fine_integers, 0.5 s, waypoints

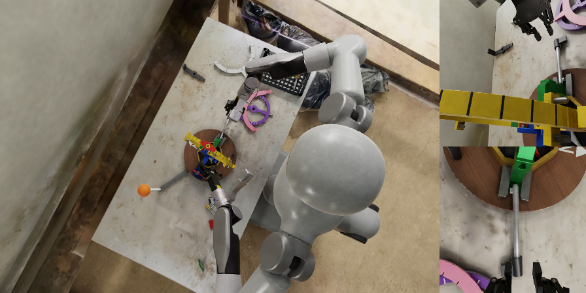R 348 -196 80, 15 49 -86, 99 -1 17, 25. L 340 73 177, 63 -57 -52, -65 -2 -76, 68. Camera 256 127 1434, 6 -12 -99, -91 -42 0
34840,-19598,8015,-19591,-20209,-6931,2473,33992,7307,17746,-15798,20650,-14305,6820

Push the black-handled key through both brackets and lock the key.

35010,-14954,3334,-19155,-20375,-6889,2488,33978,7316,17766,-15815,20640,-14313,6940
